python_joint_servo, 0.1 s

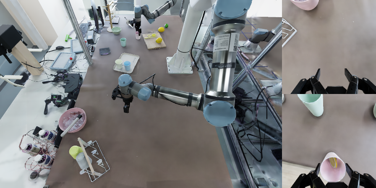R joints 53 -88 97 -68 124 21, 467 -523 64, 0 0 -100, 43 -90 0, 88. L joints -69 -91 -99 -103 -132 -19, 498 635 161, 0 0 -100, -18 -98 0, 87. Camera 400 1125 1028, 1 -58 -82, -100 -2 0
right.servo_j([0.920, -1.531, 1.686, -1.180, 2.156, 0.366])
right.gripper.move(0.088)
left.servo_j([-1.199, -1.585, -1.720, -1.791, -2.298, -0.340])
left.gripper.move(0.087)

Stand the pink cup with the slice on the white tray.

right.servo_j([0.923, -1.531, 1.692, -1.188, 2.158, 0.363])
right.gripper.move(0.047)
left.gripper.move(0.088)
